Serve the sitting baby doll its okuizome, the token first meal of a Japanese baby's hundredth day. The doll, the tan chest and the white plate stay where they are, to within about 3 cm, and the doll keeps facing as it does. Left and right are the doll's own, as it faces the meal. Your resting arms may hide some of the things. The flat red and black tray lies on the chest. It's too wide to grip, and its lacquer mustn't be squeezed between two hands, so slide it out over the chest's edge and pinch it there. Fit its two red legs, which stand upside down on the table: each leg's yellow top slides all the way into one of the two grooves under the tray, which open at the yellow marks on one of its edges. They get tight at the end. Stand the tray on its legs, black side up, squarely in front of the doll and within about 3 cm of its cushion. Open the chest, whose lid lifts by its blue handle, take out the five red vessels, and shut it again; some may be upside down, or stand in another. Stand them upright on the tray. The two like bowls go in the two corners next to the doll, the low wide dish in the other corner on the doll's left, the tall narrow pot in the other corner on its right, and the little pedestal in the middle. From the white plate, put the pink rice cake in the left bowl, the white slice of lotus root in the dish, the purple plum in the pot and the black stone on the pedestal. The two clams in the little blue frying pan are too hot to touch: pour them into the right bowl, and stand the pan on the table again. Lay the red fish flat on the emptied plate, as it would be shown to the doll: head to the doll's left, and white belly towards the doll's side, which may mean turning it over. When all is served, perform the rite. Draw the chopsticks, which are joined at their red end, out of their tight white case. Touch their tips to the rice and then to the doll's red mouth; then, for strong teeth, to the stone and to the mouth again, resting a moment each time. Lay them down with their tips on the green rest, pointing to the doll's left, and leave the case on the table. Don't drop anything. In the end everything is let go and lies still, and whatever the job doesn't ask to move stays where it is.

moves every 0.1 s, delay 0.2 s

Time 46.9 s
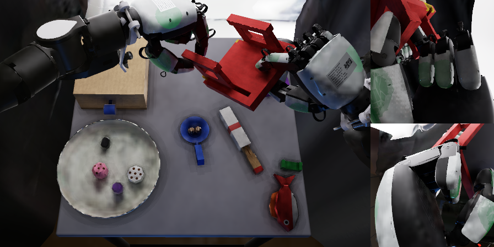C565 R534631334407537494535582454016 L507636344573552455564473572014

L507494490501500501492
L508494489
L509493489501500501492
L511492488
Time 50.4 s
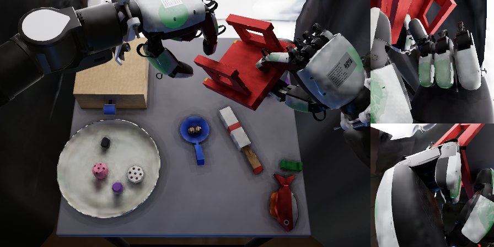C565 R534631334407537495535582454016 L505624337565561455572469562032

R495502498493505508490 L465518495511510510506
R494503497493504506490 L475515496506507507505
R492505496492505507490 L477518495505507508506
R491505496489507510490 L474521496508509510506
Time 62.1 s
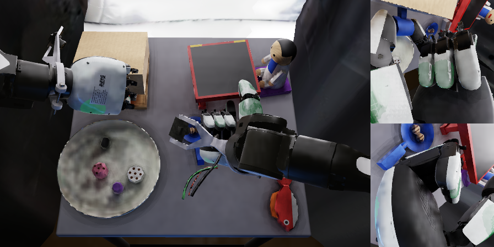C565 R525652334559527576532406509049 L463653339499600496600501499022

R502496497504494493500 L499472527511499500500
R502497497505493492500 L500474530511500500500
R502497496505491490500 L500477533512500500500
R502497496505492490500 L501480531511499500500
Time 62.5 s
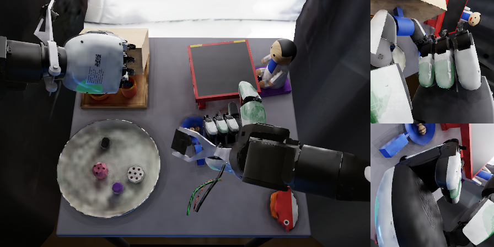C565 R525650332555519582523403507049 L463642348499599511600501499021

R503497496505492490500 L501485531510499500500
R503498496505491490500 L501487535510499500500
R503498496505492491500 L501489534509499500500
R503498496505492490500 L501494534509500500500
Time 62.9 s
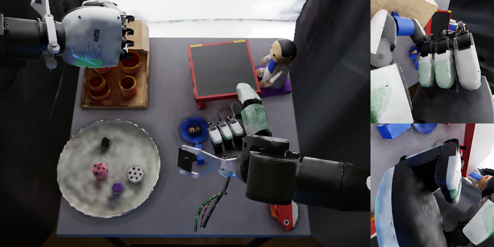C565 R526648331545506589509400502049 L464634360500597526600501499021

R503498496506491490500 L501497537510500500500
R503498496505492491500 L500499534509499500500
R504499496506491489500 L501502529507499500500
R504498496507489487500 L501504527507500500500
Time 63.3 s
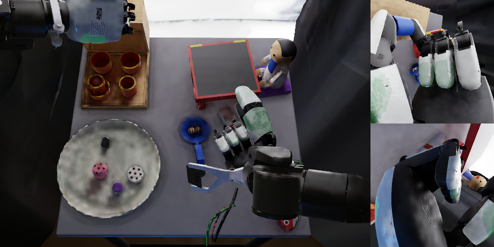C565 R526648329534494594496400495049 L464632373500592540600501499021

R505498495507488485500 L501505523506499500500
R506497495508489485500 L501505519504499500500
R506497495508489486500 L502504511
R505499495508488486500 L502503505
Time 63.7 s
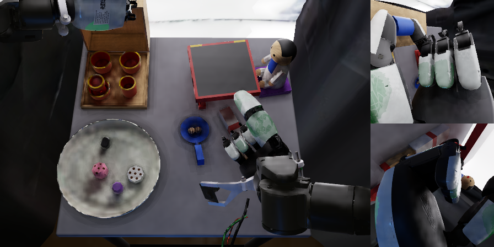C565 R527647328516480597479404484049 L464632383500587549600501499021

R506499496508488485500 L501501501
R506498496508488485500
R506498496508489486500
R506498496508489486500
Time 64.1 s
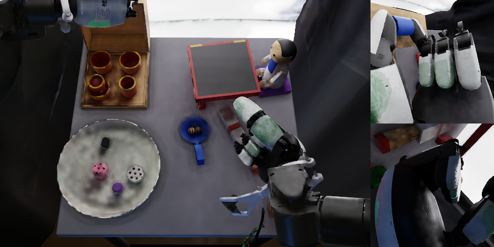C565 R528646326493469595464412469049 L464633385500587550600501499021

R505498495508488485500
R506498495508488485500
R506498496508489485500
R506498496508489485500
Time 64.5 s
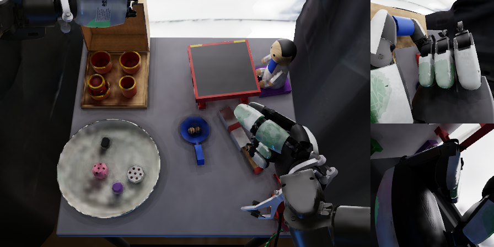C565 R529645324470463588454425453049 L464633385500587550600501499021

R505498496508489486500
R506498496508489486500
R506498497508488485500
R507498497508488485500
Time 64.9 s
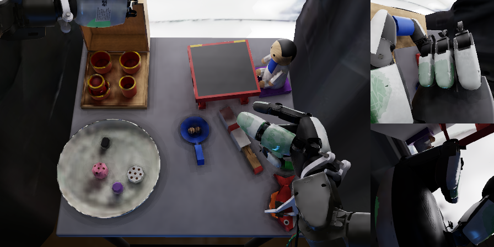C565 R531645322449462577449441437049 L464633385500587550600501499021

R507498497509489485500
R507498498509489485500
R507498497509489485500
R507498497509489485500
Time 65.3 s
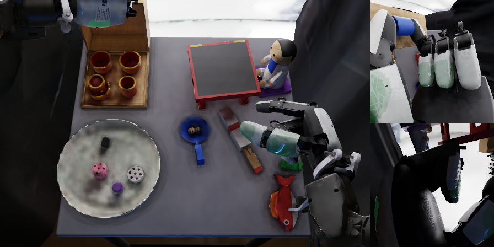C565 R532644319429468563451459423049 L464633385500587550600501499021

R507499497508488485500
R507498497508488485500
R507498497509489485500
R507498496509489485500
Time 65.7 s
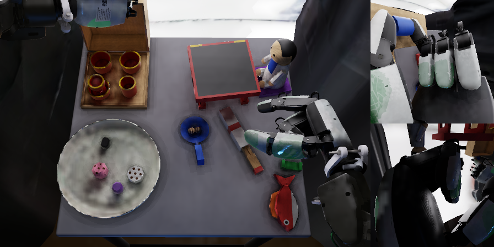C565 R533644317414478546458478412049 L464633385500587550600501499021

R506498496509488485500
R507498496509488485500
R508498497509489486500
R508499497509489486500
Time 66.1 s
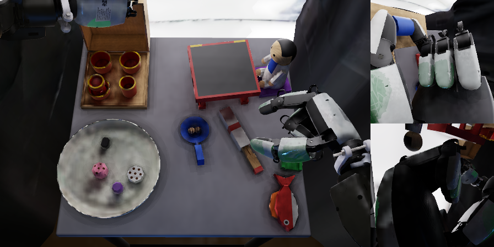C565 R535643315404493529472497404049 L464633385500587550600501499021

R507499496509488485500
R507499496509488485500
R507498496509488485500
R507498496509489485500
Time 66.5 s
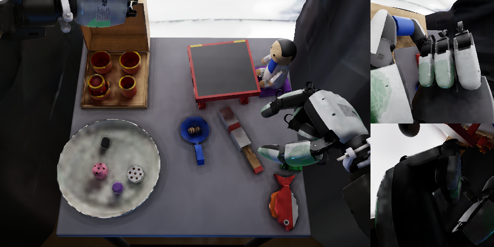C565 R536643313401510512489512401049 L464633385500587550600501499021

R508498496509489486500
R507498496509488486500
R508499496510488485500
R507498496510488486500
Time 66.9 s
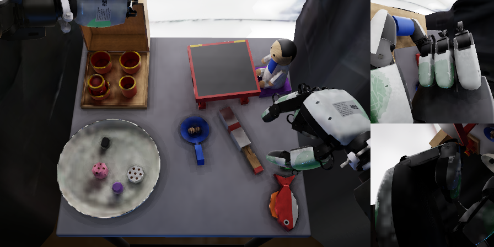C565 R538643310405530498509524403049 L464633385500587550600501499021

R507498496509488486500
R507498496509489486500
R505498499506493492500
R504497498506493493500
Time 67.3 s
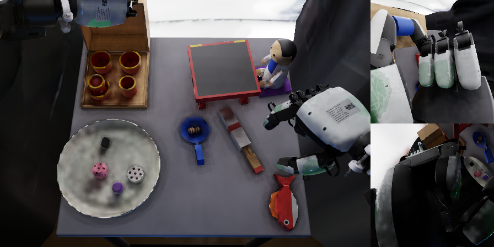C565 R540643308414550487532531410049 L464633385500587550600501499021

R505498497508491490500
R504498498506493491500
R504498498506494492500
R504498497507492491500
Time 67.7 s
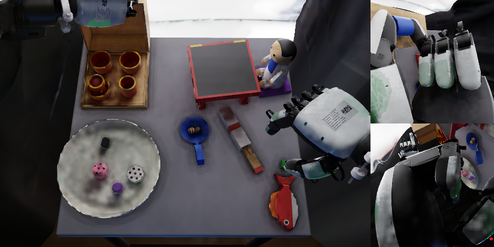C565 R542643306423562482546533417049 L464633385500587550600501500021

R502498497504494495500
hold
hold
hold
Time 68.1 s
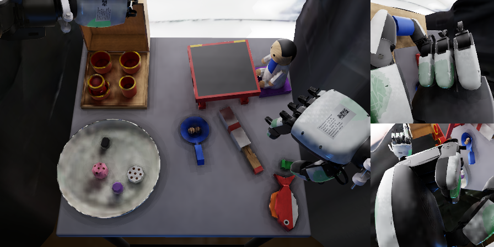C565 R543643305431570480555533423049 L464633385500587550600501500021

hold
L500500500500500500526
L500500500500500500526
L500500500501500500517
L500498501501500500511
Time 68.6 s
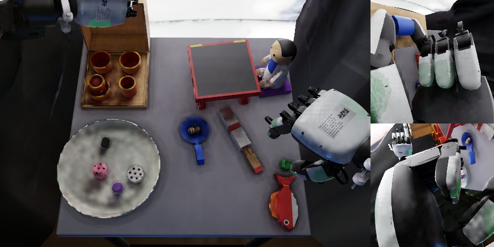C565 R543643305431570480555533423049 L464633385500587549600501500026

L500499501500500500507
L499499501501500500506
L499499501501500499505
L499499500500500500505
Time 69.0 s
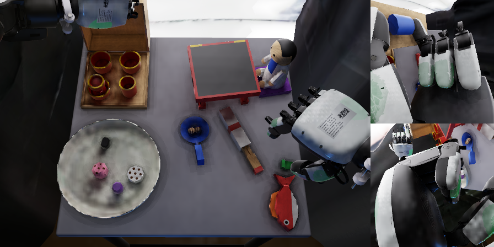C565 R543643305431570480555533423049 L464634385500587549600501499035

L500492494
L500484489
L502480485498499498506
L499482485495497497506
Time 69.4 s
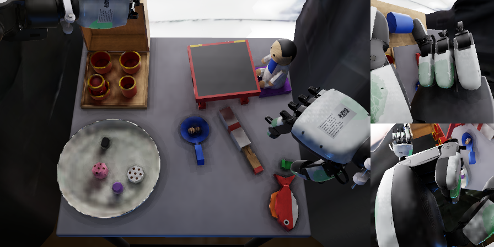C565 R543643305431570480555533424049 L465632384499587549600501499036

L502493483491495497510
L506503482488493497509
L509513481486491497512
L510519479486491497510
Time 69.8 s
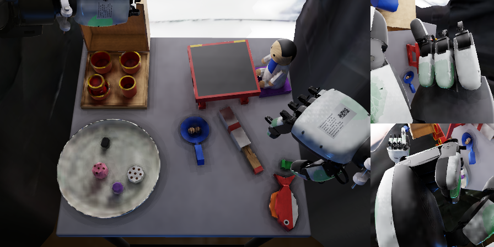C565 R543643305431570480555533424049 L466629377501593538600497506040

L511525482487490498512
L511530484488490498510
L509534489489489499510
L508534491489488499508
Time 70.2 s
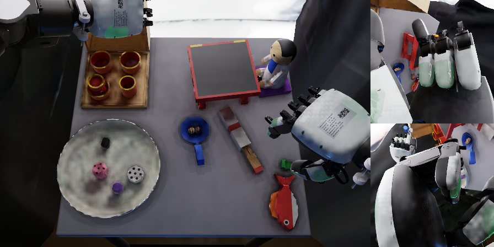C565 R543643305431570480555533424049 L469637370501598518598496521047

L506524495493492499507
L506520496495494499506
L504520496494493499505
L502519497495494499505
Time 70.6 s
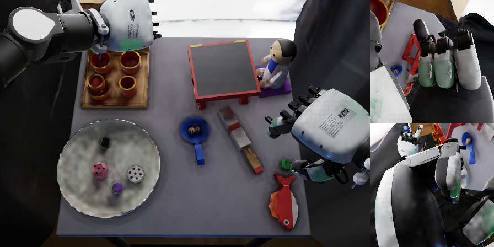C565 R543643305431570480555533424049 L470648367500600505593498536052

L503516498496495499500
L501511499497496499500
L501509500498497500500
L501509500497497499500
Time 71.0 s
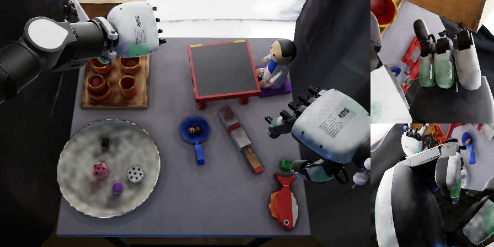C565 R543643305431570480555533424049 L471654365502600498590499543053

L501509500497497499500
L500508500498497500500
L500508500498497500500
L501508500498497499500
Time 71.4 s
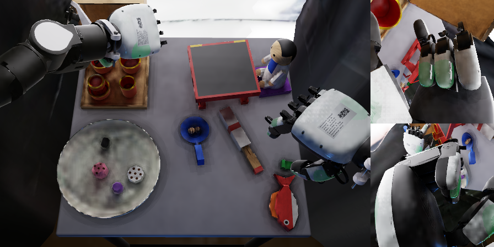C565 R543643305431570480555533424049 L471657365503600494588500547053

L501505500
L500502500
hold
hold
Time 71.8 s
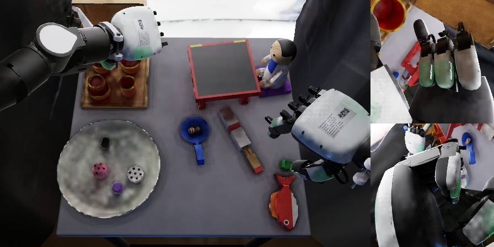C565 R543643305431570480555533424049 L471660365504600492587501549053

L500506500
L500511501
L500513500
L500508499
L501506499
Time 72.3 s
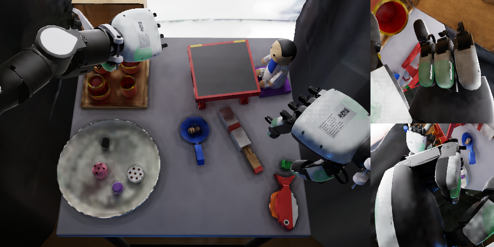C565 R543643305431570480555533424049 L471662365504600493587500549053

L500506500
L500508500
L500509500
L500508500
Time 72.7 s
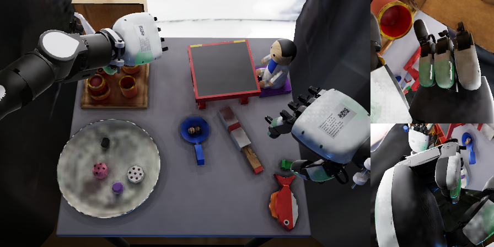C565 R543643305431570480555533424049 L471664365504600492587500549053

L500505500499500500477
L500502500500500500477
L500500500500500500486
L501501499500500500493
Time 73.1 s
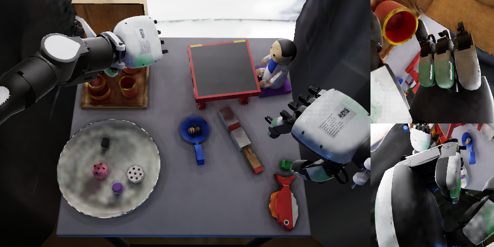C565 R543643305431570480555533424049 L471667365504600492587500550047

L500500500500500500493
L500500500500500500493
L502488499
L505476497
L522466498501503500490
L533462500502503500490
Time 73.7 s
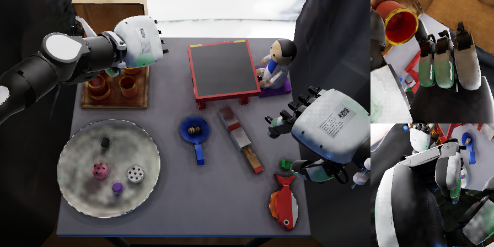C565 R543643305431570480555533424049 L472665364504599491586501550044

L538467502503502501490
L541474502503503501490
L540479503502503500490
L539483503
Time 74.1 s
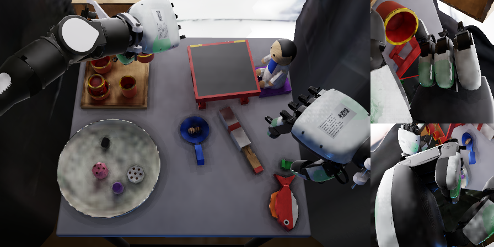C565 R543643305431570480555533424049 L482653364504599491586501550044

L540485503
L540486503
L527490502
L528492502
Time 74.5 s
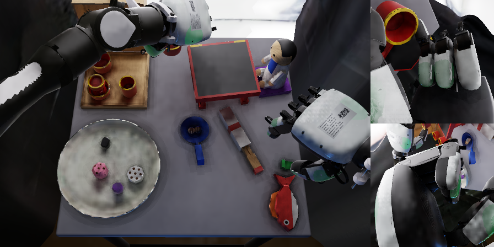C565 R543643305431570480555533424049 L496647364504599491587501549044

L533493502
L538492503502500500490
L529493501
L531496499
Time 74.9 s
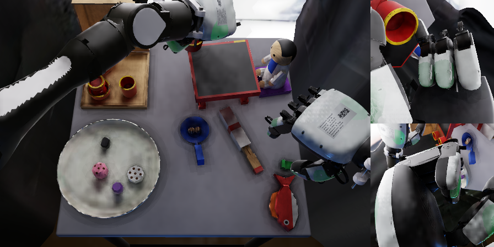C565 R543643305431570480555533424049 L506645365504600491587501550044

L530497499
L528497501
L525496501
L519497500
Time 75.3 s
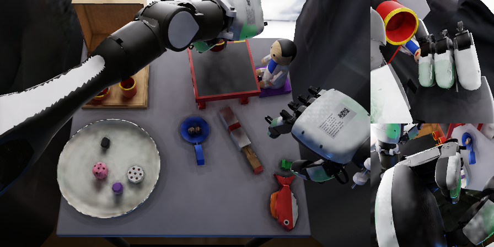C565 R543643305431570480555533424049 L517644364504600492587500549044

L515501499500499500490
L512503500
L510503501
L508504500
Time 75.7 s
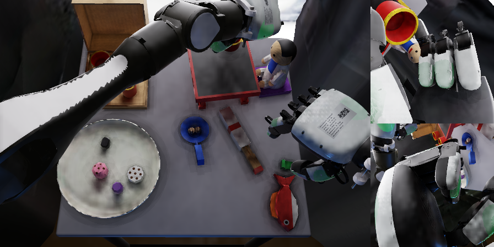C565 R543643305431570480555533424049 L524643364505600492587500550044

L508504500
L508504500500500501490
L507504500
L506502500
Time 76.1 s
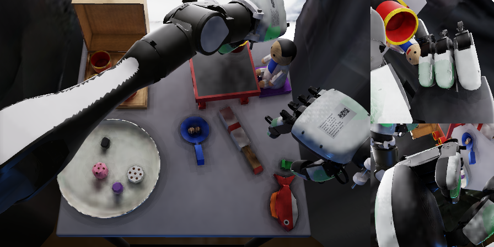C565 R543643305431570480555533424049 L526645364504600492587500550044

L504501500
L501500500
hold
hold
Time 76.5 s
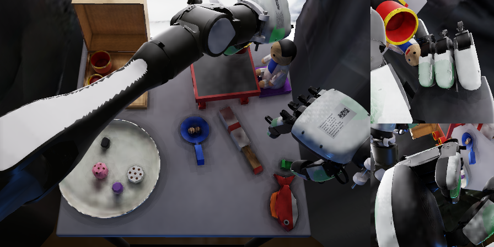C565 R543643305431570480555533424049 L528646364504600492587501550044

L500503501
L500506500
L500508500
L500508500499500500490
L501508500
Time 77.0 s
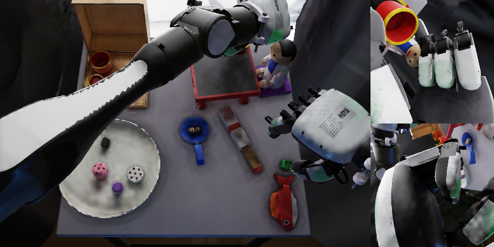C565 R543643305431570480555533424049 L528647364504600492587501550044

L501507499
L500505499499500499520
L500503500499500499520
L499502500499499500511
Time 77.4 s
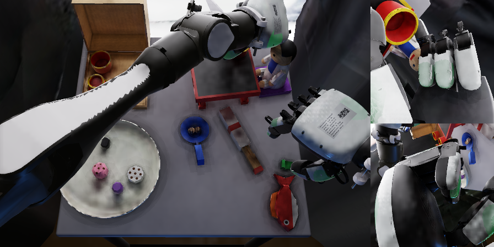C565 R543643305431570480555533424049 L528650364504600492587501549044

L499501500499499500509
L500501500500500500507
L501500500500500500506
L500500499500500500505
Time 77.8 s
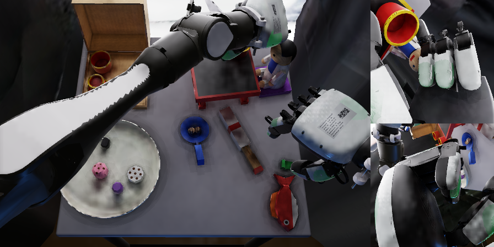C565 R543643305431570480555533424049 L528650364504599491587501550052

hold
L500488500
L501476500
L493473500501502499496
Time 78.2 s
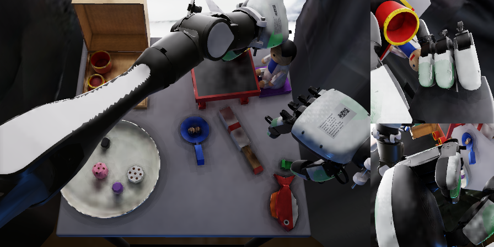C565 R543643305431570480555533424049 L528650363504599490587501550053

L483476500501503498500
L467490498
L458500496499501499500
L456503496
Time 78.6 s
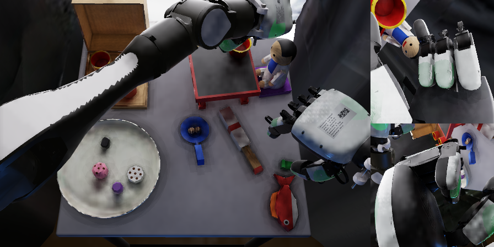C565 R543643305431570480555533424049 L526641363506599491588499547053

L456505495
L457506494
L458506493500500499500
L458506493500500499494
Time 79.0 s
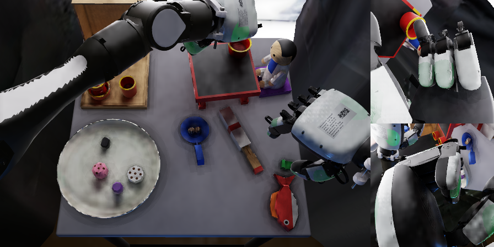C565 R543643305431570480555533424049 L512642361506599490589499546053

L457506492500498499494
L458506492
L459506491
L458506490
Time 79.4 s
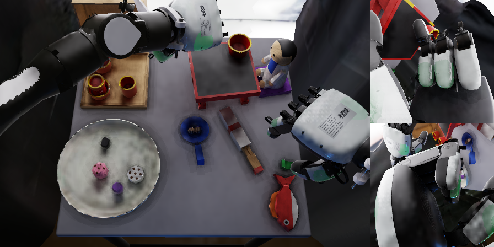C565 R543643305431570480555533424049 L498645359506599491589498545049

L459506491
L458507490
L459507489499497501500
L460507488
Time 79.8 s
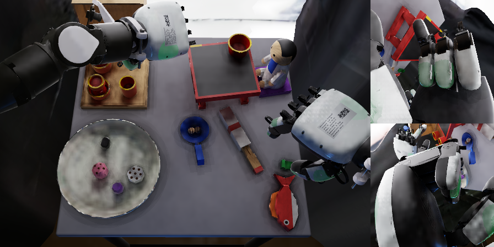C565 R543643305431570480555533424049 L483647356507599492589498545049

L461508489
L465508490500498500500
L469508490
L475506492499498501500
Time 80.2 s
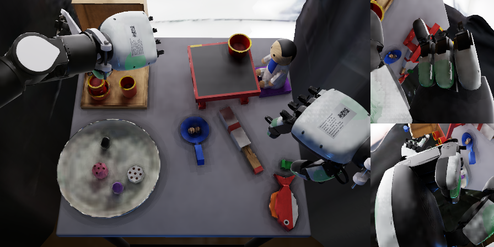C565 R543643305431570480555533424049 L470649353505600493589498546049

L484504494
L489505496
L491507496500499500500
L492508496
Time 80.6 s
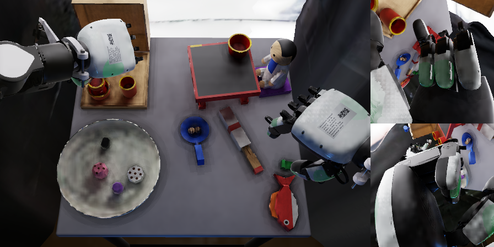C565 R543643305431570480555533424049 L461652351504600493588500548049

L493506496
L492505498
L492505498499498501500
L493505497
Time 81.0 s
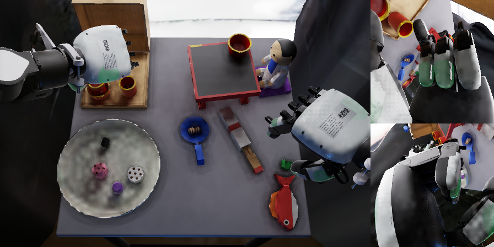C565 R543643305431570480555533424049 L459654350505600493588500548049

L494503499
L496502499
hold
hold
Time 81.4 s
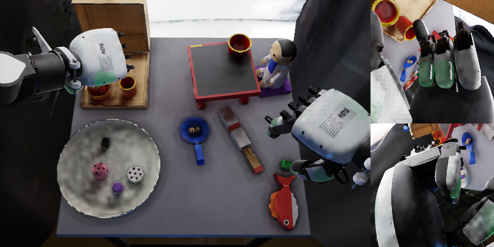C565 R543643305431570480555533424049 L457656349504600492587501549049

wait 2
L498506500
L498510501
L499512500
L499507500
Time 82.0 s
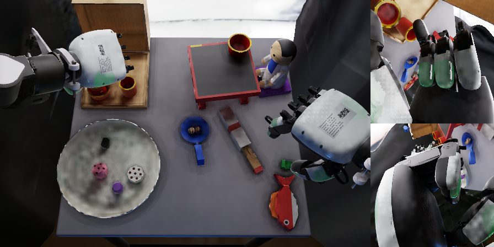C565 R543643305431570480555533424049 L456657349504600492587501549049

L501507499
L501507500
L501509500
L501508500
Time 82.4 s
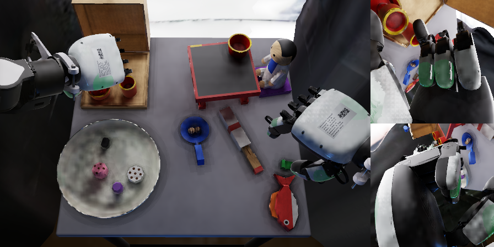C565 R543643305431570480555533424049 L455660349504600492587501549049

L501507500
L501504500500499500476
L501502500500500500476
L501501500500500500484
